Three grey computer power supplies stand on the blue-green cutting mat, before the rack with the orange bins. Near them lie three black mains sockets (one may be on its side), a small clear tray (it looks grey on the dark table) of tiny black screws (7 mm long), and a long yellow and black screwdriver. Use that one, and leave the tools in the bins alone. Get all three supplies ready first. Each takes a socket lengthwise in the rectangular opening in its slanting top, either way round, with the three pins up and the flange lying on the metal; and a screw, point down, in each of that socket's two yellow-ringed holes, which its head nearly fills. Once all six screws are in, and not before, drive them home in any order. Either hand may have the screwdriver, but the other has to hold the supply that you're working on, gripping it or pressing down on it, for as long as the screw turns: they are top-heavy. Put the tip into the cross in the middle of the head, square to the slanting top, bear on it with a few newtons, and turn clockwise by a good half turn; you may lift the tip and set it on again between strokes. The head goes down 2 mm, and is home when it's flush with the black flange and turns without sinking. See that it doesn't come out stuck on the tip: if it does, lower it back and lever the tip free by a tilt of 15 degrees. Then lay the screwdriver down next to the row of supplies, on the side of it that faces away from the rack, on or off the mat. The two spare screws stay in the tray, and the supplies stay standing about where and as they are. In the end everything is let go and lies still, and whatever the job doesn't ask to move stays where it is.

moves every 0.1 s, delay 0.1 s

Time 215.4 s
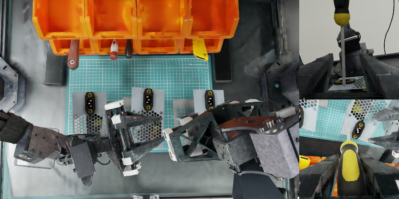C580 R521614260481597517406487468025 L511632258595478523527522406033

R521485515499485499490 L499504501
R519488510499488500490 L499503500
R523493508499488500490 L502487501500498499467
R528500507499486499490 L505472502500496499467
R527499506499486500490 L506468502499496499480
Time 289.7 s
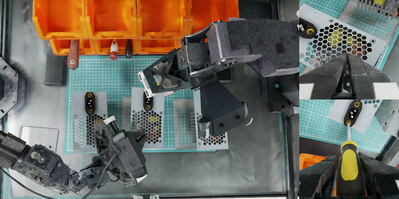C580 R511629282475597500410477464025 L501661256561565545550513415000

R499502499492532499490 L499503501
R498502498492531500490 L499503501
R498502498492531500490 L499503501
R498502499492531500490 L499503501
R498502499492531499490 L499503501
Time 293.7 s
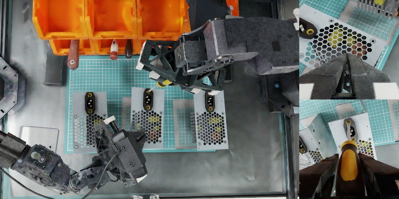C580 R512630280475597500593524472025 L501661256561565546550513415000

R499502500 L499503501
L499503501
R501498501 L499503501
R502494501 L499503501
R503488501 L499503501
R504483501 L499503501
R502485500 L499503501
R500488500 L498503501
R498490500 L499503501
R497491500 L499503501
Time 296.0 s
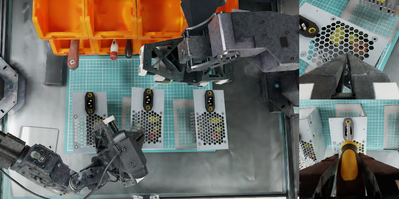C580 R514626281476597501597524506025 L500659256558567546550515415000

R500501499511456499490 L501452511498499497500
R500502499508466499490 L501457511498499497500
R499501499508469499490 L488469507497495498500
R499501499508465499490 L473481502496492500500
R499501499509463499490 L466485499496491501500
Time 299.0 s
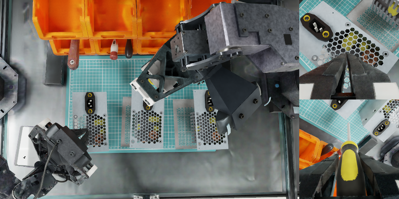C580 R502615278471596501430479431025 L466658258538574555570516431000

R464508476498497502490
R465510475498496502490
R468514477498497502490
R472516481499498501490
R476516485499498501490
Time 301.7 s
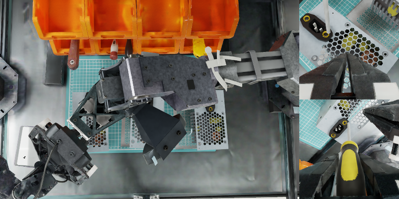C580 R478626267466594497435474428025 L466658257538574555571516431000

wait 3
R500501500 L499503500
R499503502 L497506501
R499503503 L496509501
R499501503 L496509502
R499501504 L496510502
R499501505 L496511503
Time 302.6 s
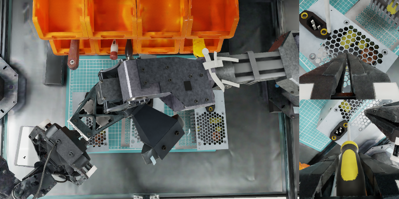C580 R478628268467594497435475428025 L466660257539574555571514431000

R500500504 L496508502
R500498503 L497506502
R500495503 L497504502
R500493503 L498504503
R501494503 L498504503
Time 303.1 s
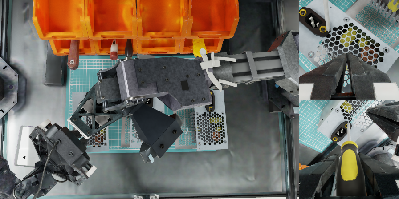C580 R478630268467594497435476428025 L466661257539574555570514431000

R501494503 L497504503
R500494502 L498503502
R501493501 L498503502
R501495500 L498503502
R501495500 L498503502
R500496500 L498503502
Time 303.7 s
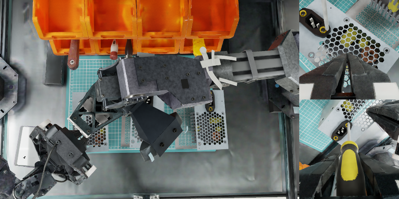C580 R478629269467594497435475428025 L466661257539574555570515430000

R500497500 L498503502
L498503501
L498503501
R499499502 L498503502
R498500503 L498503502
R498501503 L498503501
R498500504 L498503502
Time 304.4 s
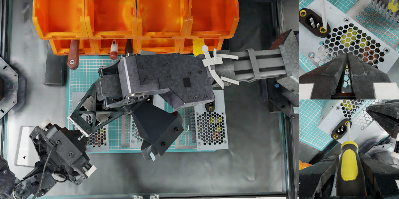C580 R478628269467594498435475428025 L466661257539574555570515430000

R498502503 L498503501
R498502501 L498503501
R498504499 L498503501
R498504499 L498503502
R499504499 L498503501
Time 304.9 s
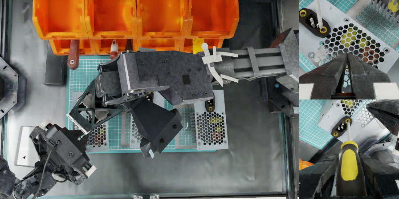C580 R477628270466594498435474428025 L466661257539574555570515430000

R499504500 L498503501
R499504500 L498503502
R500503500 L498503502
R500503500 L498503501
R500503500 L498503501
R500504500 L498503501
R500503500 L498502501
R500503500 L498503501
R500503500 L498503502
R500503500 L498503501
R499503500 L498503501
R499502499 L498503501
R499502499 L498502502
L498503502
L498503502
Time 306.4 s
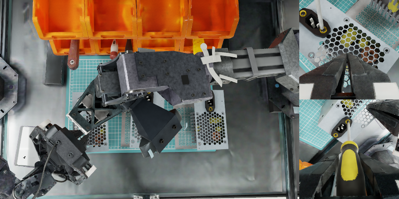C580 R477629270466594497435475428025 L466661257539574555570515430000

L498502501
L498502501
L498503501
L498503502
R500500500 L498503502
R500501500 L498503501
R500501501 L498503501
R500502501 L498503502
R502503501 L498503501
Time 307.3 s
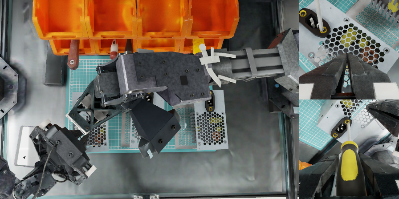C580 R477629270466594497435474428025 L466661257539574555570515430000

R502504501 L498503501
R502504500 L498503502
R501503501 L498503501
R502504500 L498503501
R501504501 L498503501
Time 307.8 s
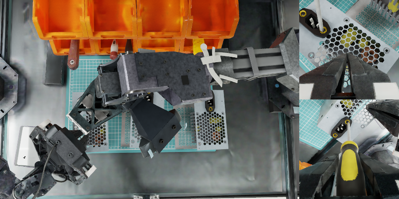C580 R477629270465594497435474428025 L466661257539574555570515430000

R501503501 L498503502
R501503501 L498503502
R501503500 L498503501
R501503501 L498503501
R501503500 L498503501
R501503501 L498502502
R501503501 L498503502
R502499501 L498503501
R503494500 L498503501
R503492498 L498503501
R502491496 L498503501
R500491493 L498503501
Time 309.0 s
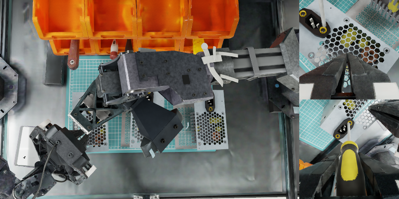C580 R478629270467594498435475428025 L466661257539574555570515430000

R500492490 L498503501
R500494490 L498503502
R500496491 L498503501
R499497495 L498503501
R499499498 L498503501
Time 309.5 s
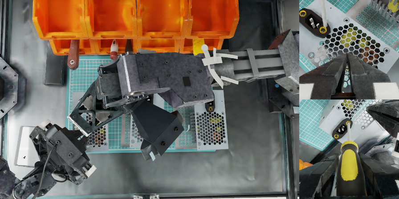C580 R478628269467594497435475428025 L466661257539574555570515430000

R498501500 L498503501
L498503502
L498503502
R501498499 L498503501
R501498500 L498503501
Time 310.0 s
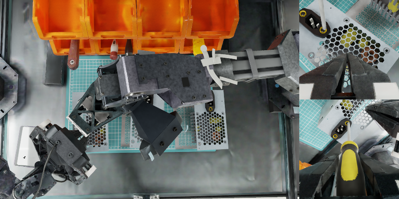C580 R477629269467594497435475428025 L466661257539574555570515430000

R501497500 L498503501
R501496500 L498503502
R500497500 L498503501
R500497500 L498503501
R501496500 L498503501
R501497499 L498502502
R500497500 L498503502
R500497500 L498503501
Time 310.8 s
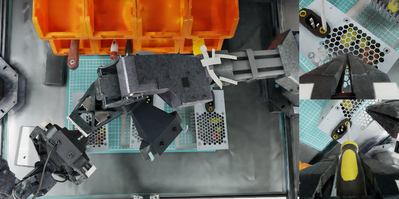C580 R477629269467594497435475428025 L466661257539574555570515430000

R500498500 L498503501
R501498499 L498503501
L498502501
L498503502
L498503501
L498503501
R499500501 L498503501
R499500503 L498503501
R499500504 L498503502
R498500504 L498503502
R498502504 L498503501
R498502503 L498503501
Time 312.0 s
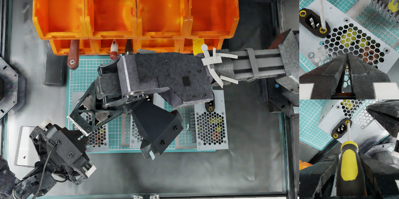C580 R478628269466594497435475428025 L466661257539574555570515430000

R499502502 L498503501
R499503502 L498503501
R499504501 L498503501
R499503502 L498502502
R500503502 L498503501
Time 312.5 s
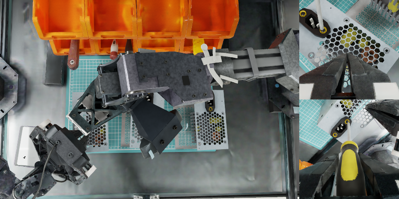C580 R477629269466594497435474428025 L466661257539574555570515430000

R500503502 L498503501
R500503502 L498503501
R500502502 L498503501
L498503501
L498502501
L498503501
L498503502
R501500499 L498502502
R502499499 L498503501
R501499499 L498503501
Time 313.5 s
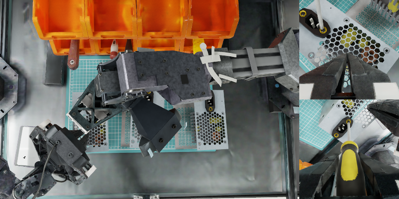C580 R477629270466594497435475428025 L466661257539574555570515430000

R500499500 L498503501
L498503501
L498503501
L498503501
L498503502
L498502501
L498503501
L498503501
L498502501
R500501499 L498502502
R500502499 L498503501
R500502499 L498503501
R500503500 L498503501
R500503500 L498503502
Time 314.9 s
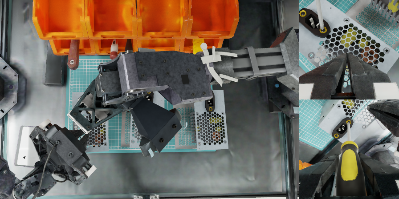C580 R477630270466594497435475428025 L466661257539574555570515430000

R501504500 L498503501
R500504500 L498503501
R500504500 L498503501
R500504500 L498503501
R499504500 L498503502
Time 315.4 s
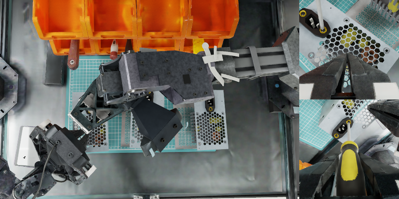C580 R477630270466594497435474428025 L466661257539574555570515430000

R500504500 L498503501
R500503500 L498503501
R500504500 L498503501
R500503500 L498503501
R500503500 L498503502
R500503500 L498503501
R500503500 L498503501
R499503500 L498502501
R499503500 L498503501
R500503500 L498503501
R499502500 L498503502
R500502500 L498503502
R500502500 L498503501
R499502500 L498503501
R500502500 L498502501
R499502500 L498502501
R499502500 L498503502
R501496500 L498503501
R502489500 L498503501
R502489496 L498502501
R502489494 L498503501
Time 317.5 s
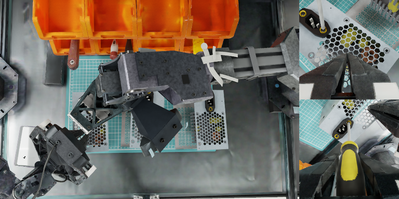C580 R478630270467594497435475428025 L466661257539573555570515430000

R501489492 L498503501
R500489491 L498502501
R500489492 L498503501
R499490496499500503490 L498502501
R499492500499500503490 L498503501
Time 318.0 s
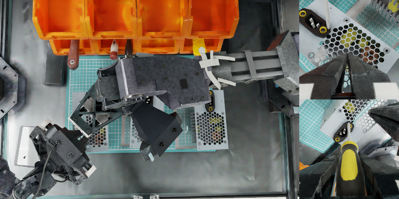C580 R478630269469595498434477428025 L466661257540573555570515430000

R498493502499500503490 L498503501
R499492502 L498502501
R500492501 L498502501
R500492501 L498503501
R501492501 L498503501
R501492501 L498502501
R500492501 L498502501
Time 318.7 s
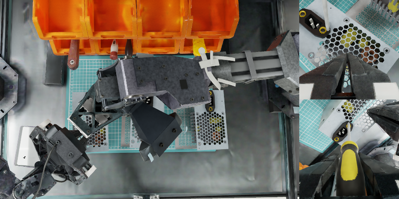C580 R478630269468595498435476428025 L466661257540573555570515430000

R500492501 L498503501
R501492501 L498503501
R501493501 L498503501
R501493501 L498502501
R501493502 L498502501
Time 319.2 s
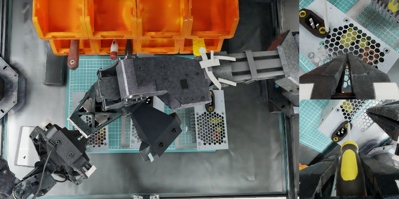C580 R478630268467594497435475428025 L466661257540573555570515430000

R501494501 L498503501
R500496501 L498503501
L498503501
L498502501
R500499502 L498503501
R499500503 L498503501
R499500503 L498503501
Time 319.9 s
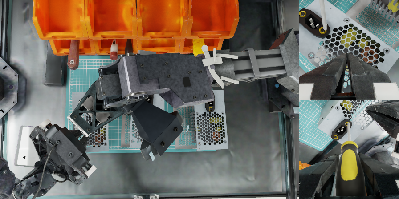C580 R478629269466594497435475429025 L466661257540573555570515430000

R499500504 L498503501
R499500502 L498502501
R499502500 L498503501
L498503501
R499502500 L498502501
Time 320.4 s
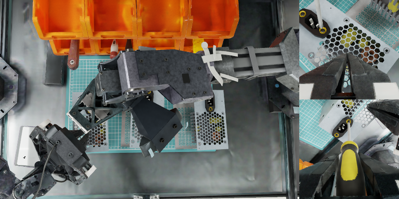C580 R477629270466594497435474429025 L466661257540573555570515430000

R500503500 L498503501
R500503500 L498503501
R500502499 L498503501
L498503501
L498503501
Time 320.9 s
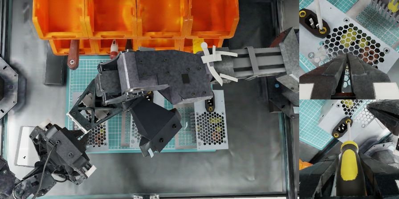C580 R477629270466594497435474429025 L466661257540573555570515430000

L498503501
L498503501
L498502501
R500503500 L498502501
R500504499 L498503501
R500505500 L498503501
R500504500 L498503501
R501503500 L498502501
R501503500 L498503501
R501503500 L498502501
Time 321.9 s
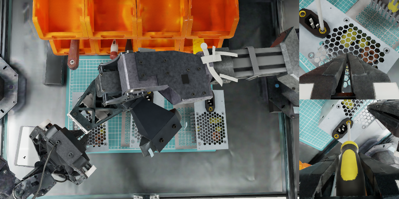C580 R477630270466594497435474428025 L466661257540573555570515430000

R500504500 L498503501
R500504500 L498503501
R500503500 L498502501
R500504499 L498503501
R500503500 L498503501
R500503500 L498502501
R500503500 L498502501
R500503500 L498503501
L498502501
R500503500 L498503501
L498503501
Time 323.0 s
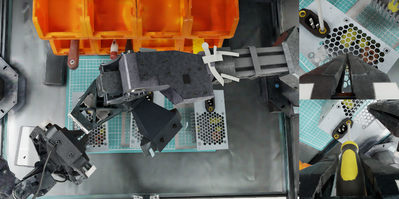C580 R477630270465594497435474428025 L466661257540573555570515430000

R500502500496511499490 L498502501
R500502499492522499490 L498503501
R500502499489529499490 L498502501
R499502499489530499490 L498503501
R499502500489530498490 L498503501
R499502499489531498490 L498503501
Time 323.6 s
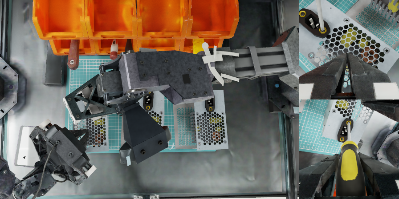C580 R478630271466594497412467466025 L466661257540573555570515430000

R498503499489531499490 L498502501
R498501499489530499490 L498503501
R497502500489530499490 L498502501
R497501500489531499490 L498502501
R498502499489531499490 L498502501
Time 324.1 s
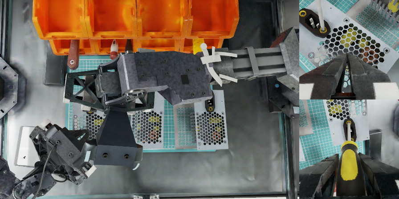C580 R478630271466594497407467517025 L466661257540573555570515430000

R498502499489530499490 L498503501
R498502499489530499490 L498502501
R498502499489531499490 L498503501
R497502499489531500490 L498503501
R497502499489530500490 L498503501
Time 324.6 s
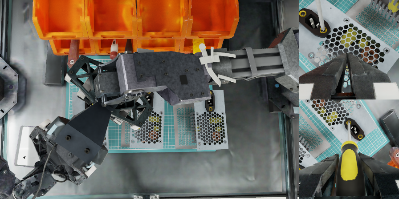C580 R478631271466594497424475560025 L466661257540573555570515430000

R497502500489530499490 L499502501
R497502500489530499490 L498503501
R497502500489531499490 L498503501
R497501499489531500490 L498503501
R497502500489530500490 L498502501
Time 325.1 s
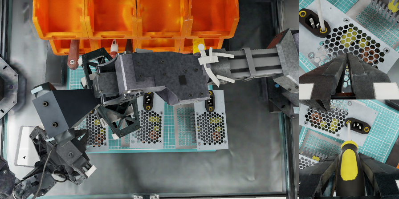C580 R479631271466594497467491594025 L466661257540573555570515430000

R497501500489530500490 L498502501
R497501501489531500490 L498503501
R497502501489531499490 L498503501
R497502501489530499490 L498503501
R497501501489530500490 L498503501
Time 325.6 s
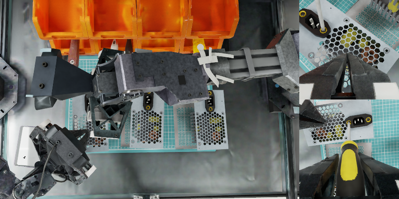C580 R480631271466594497510507599025 L466661257540573555570515430000

R497502501488531500490 L498502501
R498502501489531500490 L498502501
R498502502489530500490 L498502501
R498502501489530500490 L498503501
R498502501489530499490 L498502501
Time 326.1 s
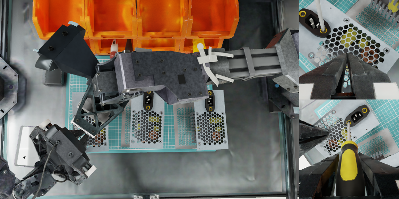C580 R480631270466594497559524577025 L466661257540573555570515430000

R498501502489530499490 L498503501
R498502501489530499490 L498503501
R498502501489531500490 L498502501
R498502502489531500490 L498503501
R499502501489530499490 L498502501
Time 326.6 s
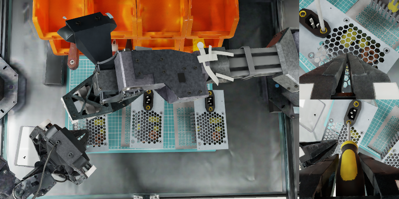C580 R480631269466594497588533534025 L466661257540573555570515430000

R499502501489530499490 L498503501
R498502501489530499490 L498502501
R499502502489531499490 L498502501
R499502501489531499490 L498503501
R499503501494519499490 L498503501
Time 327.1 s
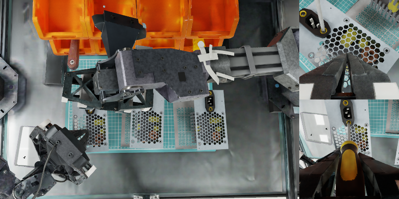C580 R479631269466594497593533482025 L466661257540573555570515430000

R499502501498507500490 L498502501
R499502501 L498503501
R499502501 L498503501
R499503501 L498503501
R499502501 L498503501
R499502501 L498502501
R499502501 L498503501
R500498501 L498503501
R501493501 L498503501
R502488502 L498502501
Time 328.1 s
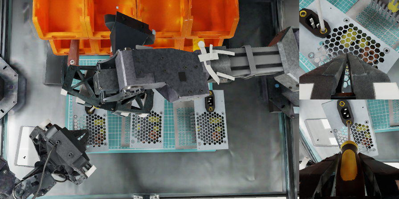C580 R479631269466594497592532476025 L466661257540573555570515430000

R503483501 L498503501
R500486501 L498503501
R498491501 L498503501
R497495501 L498503501
R497496500 L498502501
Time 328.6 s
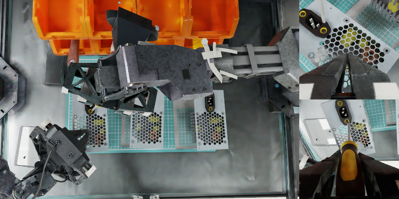C580 R481628269468595497592531476025 L466661257540573555570515430000

R497496501 L498503501
R497495501 L498503501
R499496501 L498502501
R499498501 L498503501
L498503501
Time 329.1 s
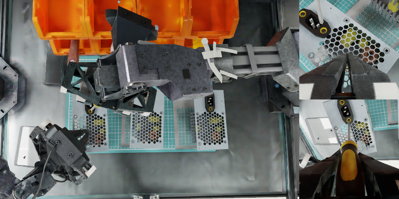C580 R480627269466594497592532476025 L466661257540573555570515430000

L498502501
L498503501
L498502501
R500501500507480500490 L498502501
R500500500515460501490 L498503501
R500500500519448501490 L498502501
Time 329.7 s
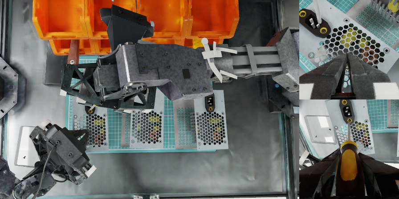C580 R480627269466594497594534500025 L466661257540573555570515430000

R500500500520446501490 L498502501
R500500500520445502490 L498502501
R500499499520445502490 L498502501
R500500499520445502490 L498503501
R501500499520445501490 L498503501
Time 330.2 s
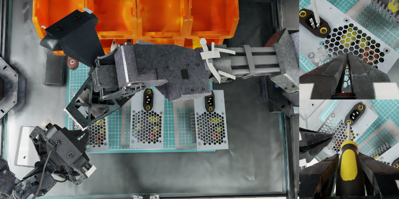C580 R480627271466594497561525575025 L466661257540573555570515430000

R501499498520445501490 L498502501
R501499498520445501490 L498502501
R500499498520445502490 L498502501
R500499497519445502490 L498503501
R500499497519445501490 L498503501
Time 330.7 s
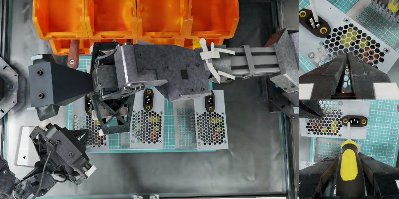C580 R480627273466594498478494597025 L466661257540573555570515430000

R501499497519445501490 L498503501
R501499497519445501490 L498502501
R501499496519445502490 L498503501
R501499496519445502490 L498503501
R502498496519445501490 L498503501
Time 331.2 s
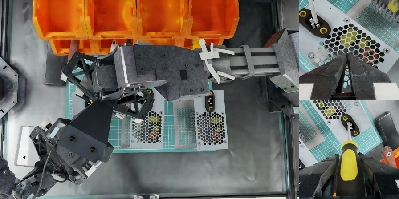C580 R478628273467594498410469529025 L466661257540573555570515430000

R503495496519445502490 L498503501
R503494496519445502490 L498503501
R504494496519445502490 L498503501
R504493496519445502490 L498503501
R504493503511467501490 L498503501
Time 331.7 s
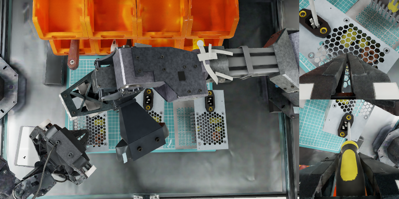C580 R477628272467594498425473439025 L466661257540573555570515430000

R504494508503489501490 L498502501
R504495511499501501490 L498503501
R504494513498502501490 L498503501
R504493509 L498503501
R504495506498501501490 L498503501
